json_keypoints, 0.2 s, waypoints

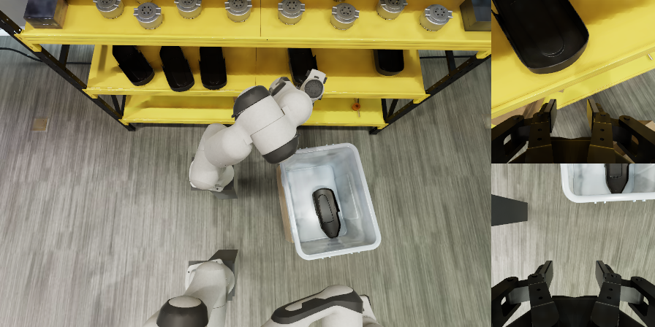R 444 -294 690, -1 0 -100, 100 10 -1, 50. L 442 625 523, 17 44 -88, 91 -42 -3, 36. Camera 125 4 1648, 0 23 -97, 100 -2 0
{"right": {"points": [445.1, -294.6, 810.2, 409.6, -297.5, 690.4, 479.4, -290.8, 690.1]}, "left": {"points": [421.3, 572.8, 629.3, 467.0, 613.4, 522.4, 416.6, 636.7, 524.1]}}

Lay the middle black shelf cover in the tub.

{"right": {"points": [445.0, -294.6, 810.2, 409.4, -297.5, 690.4, 479.4, -290.8, 690.1]}, "left": {"points": [411.2, 598.3, 609.8, 448.5, 660.5, 510.2, 393.9, 671.8, 512.4]}}
